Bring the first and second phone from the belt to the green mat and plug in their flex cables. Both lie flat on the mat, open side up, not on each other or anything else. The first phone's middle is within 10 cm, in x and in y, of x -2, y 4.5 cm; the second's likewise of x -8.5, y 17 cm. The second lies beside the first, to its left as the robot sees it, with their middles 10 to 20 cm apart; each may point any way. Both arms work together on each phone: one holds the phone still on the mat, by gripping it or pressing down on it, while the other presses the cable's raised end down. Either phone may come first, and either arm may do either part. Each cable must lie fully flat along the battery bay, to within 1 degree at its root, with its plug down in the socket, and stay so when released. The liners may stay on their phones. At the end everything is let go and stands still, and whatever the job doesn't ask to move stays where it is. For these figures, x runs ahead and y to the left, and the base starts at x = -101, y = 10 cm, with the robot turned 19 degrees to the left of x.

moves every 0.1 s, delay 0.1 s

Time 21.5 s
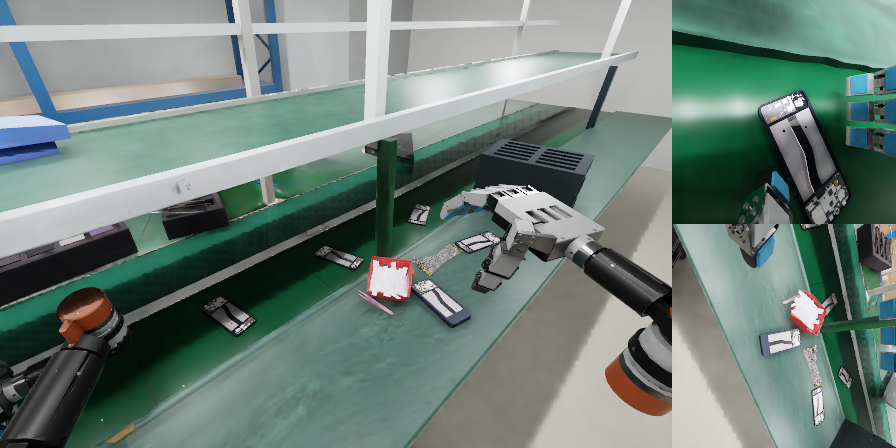C532 R566598370486598516475512404141e655599291 L336664319505599486463489408092e389627291 E500532

hold
hold
L500501500501499500490
L500501500501499500490
L500501501
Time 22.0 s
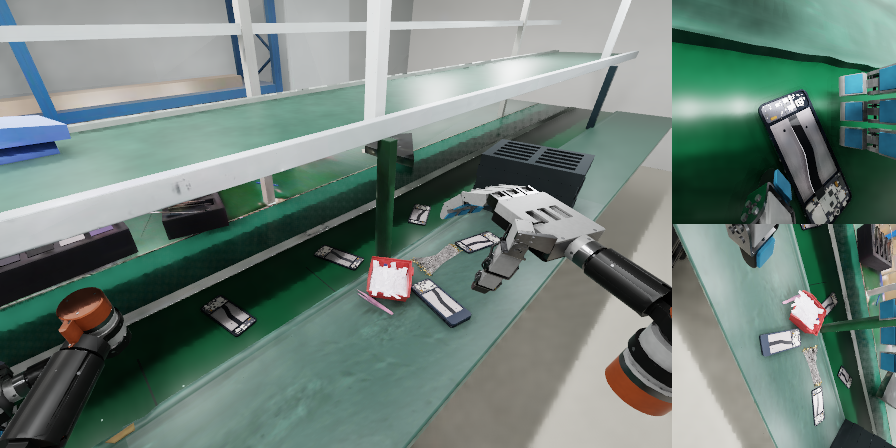C532 R566598370486598516475512404141e655599291 L336664319505599486464489407078e390627292 E500532

L500502501e514499501
L501502500e516500501
L502504498
L500503499
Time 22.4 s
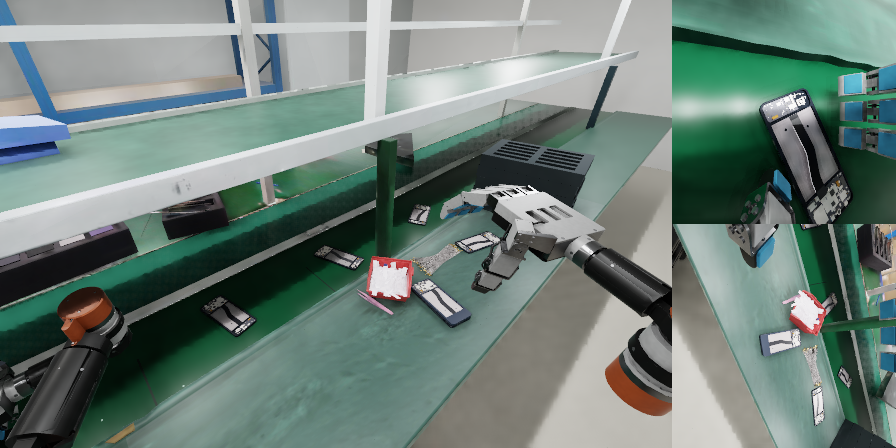C532 R566598370486598516475512404141e655599291 L336665319505599486464489407079e393627292 E500532

hold
L500502500e509499501
L500503500e510498501
L502503499
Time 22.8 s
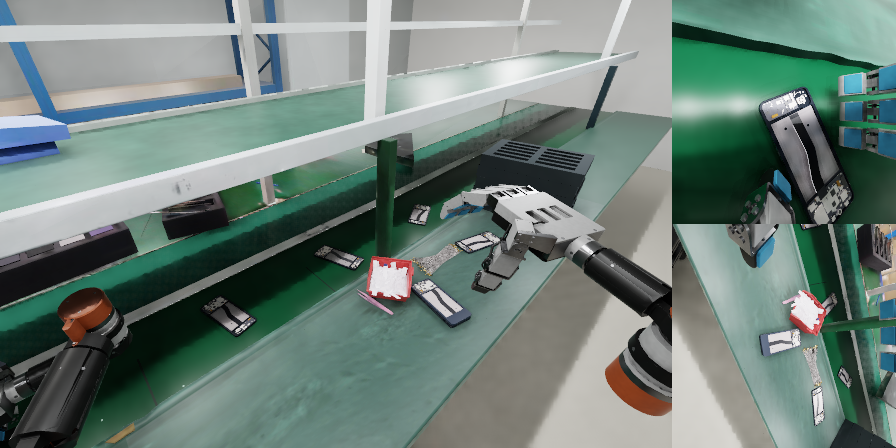C532 R566598370486598516475512404141e655599291 L336666319505599486464489407079e394627292 E500532

L501502500
L500502500
hold
L500500500
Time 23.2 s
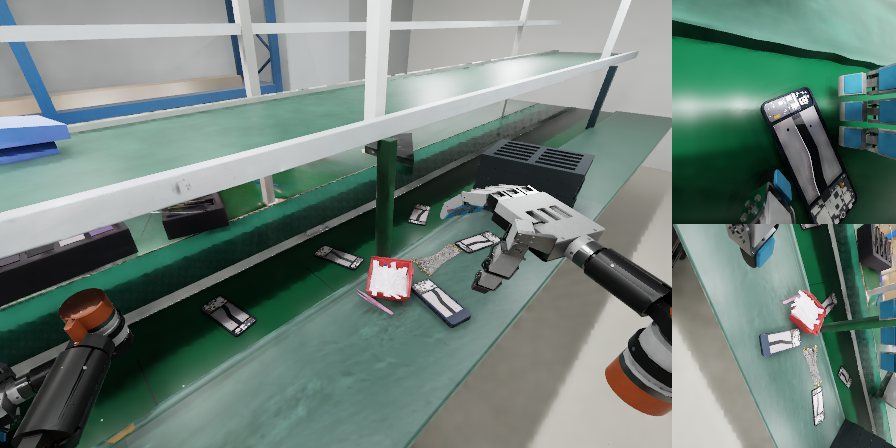C532 R566598370486598516475512404141e655599291 L336666319505599486464489407079e395627292 E500532

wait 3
L500500499500500500489
L499500498500500500489
L499500498
L499500498
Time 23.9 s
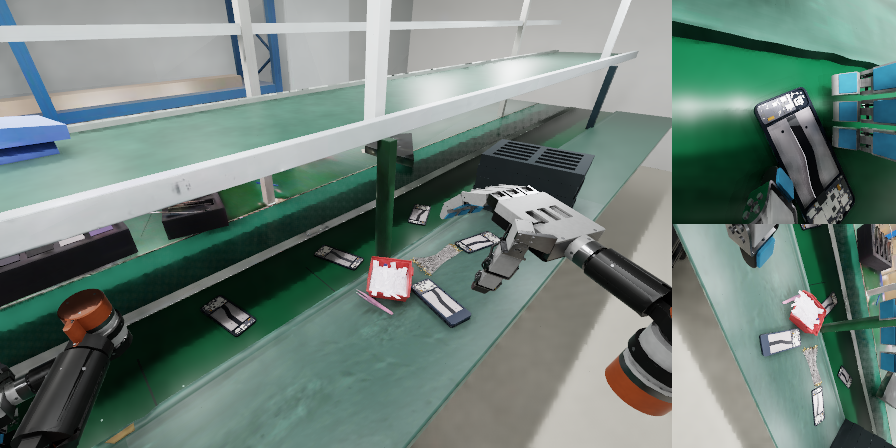C532 R566598370486598516475512404141e655599291 L336666319505599487464489407066e395627292 E500532

L499501499
L500502500e507499501
L500502500e508498501
hold
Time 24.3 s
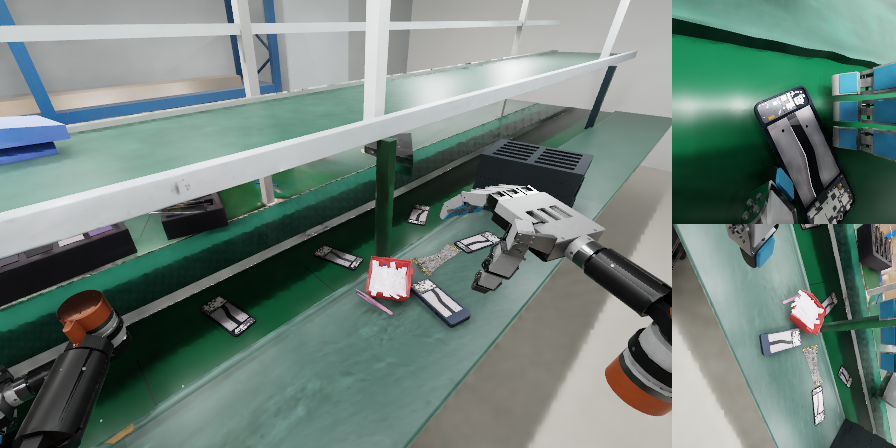C532 R566598370486598516475512404141e655599291 L336666319505599487464489407066e396627292 E500532

hold
hold
hold
L501500499500500500489
L501500499500500500489
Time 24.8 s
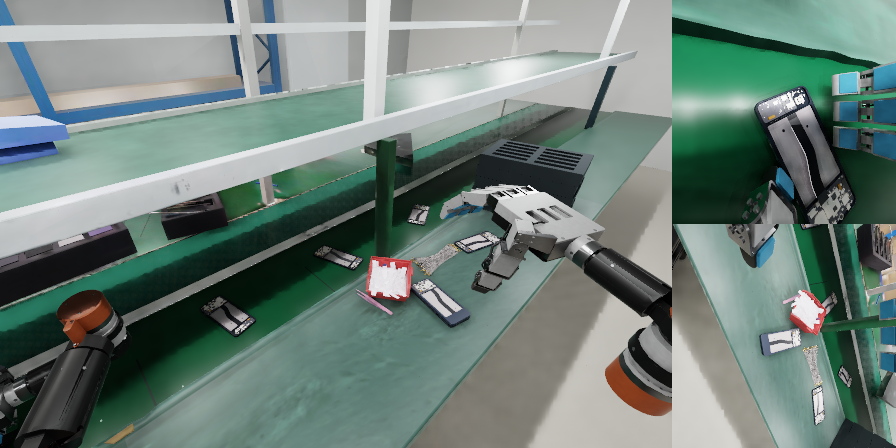C532 R566598371486598516475512404141e655599291 L336666319505599487464489407062e397627292 E500532

L501500500500500499489
L500500500500500499490
L500501499
hold
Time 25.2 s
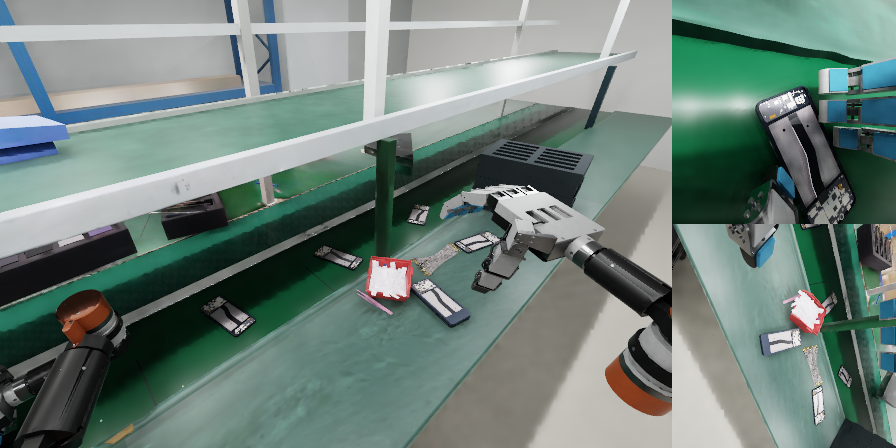C532 R566598370486598516475512404141e655599291 L336666319505599487464490407048e397627292 E500532

hold
L500500500
hold
hold
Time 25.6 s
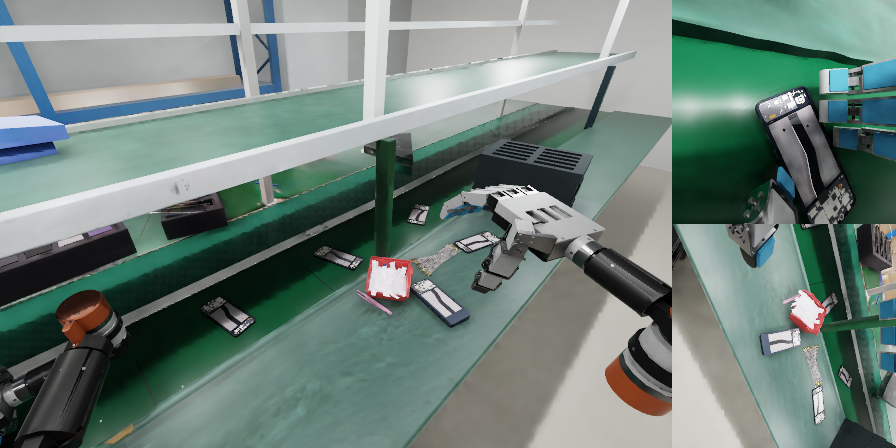C532 R566598371486598516475512404141e655599291 L336666318505599487464490407047e399626292 E500532

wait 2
L506486502e508497501
L518461504e521492504
L520458503e522491503
L510480501e511496501
L501497501
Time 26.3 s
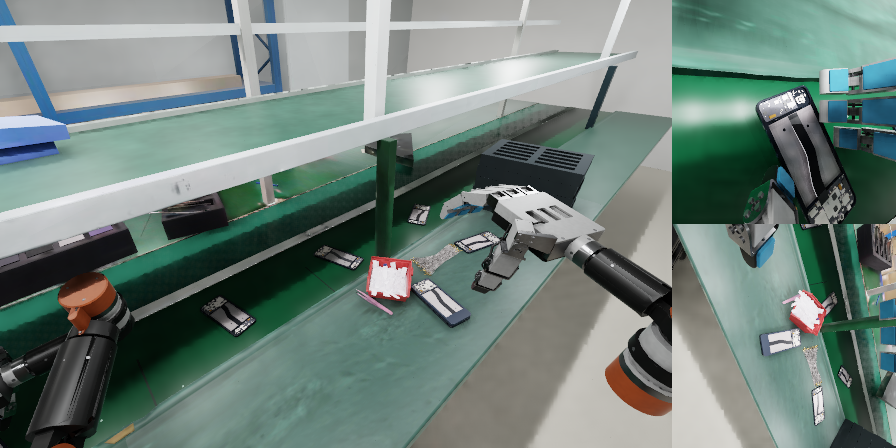C532 R566598370486598516475512404141e655599291 L342653319506599487464490407047e404624293 E500532

hold
hold
hold
L500500502500501500500e500500499
L500503508499506498500e500502498
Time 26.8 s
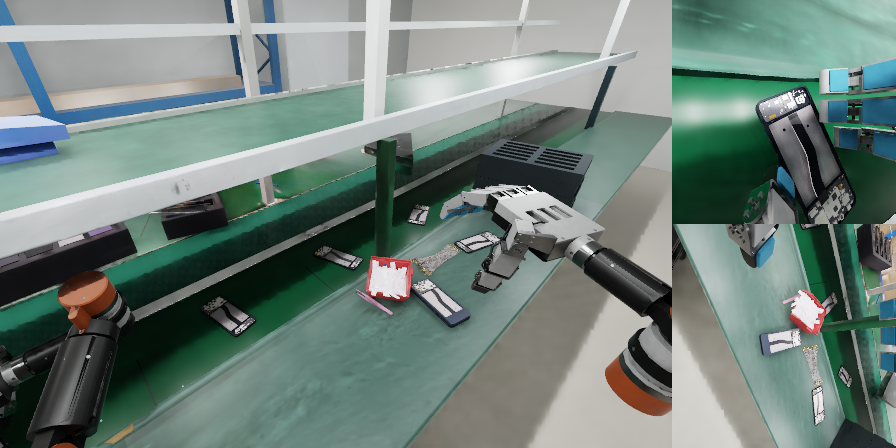C532 R566598370486598516475512404141e655599291 L342653320506599487463490408047e404624293 E500532

L500506517499512496500e499503496
L501509525498516495500e498505495
L503511533497521494500e497505494
L508513542496527493500e496507492
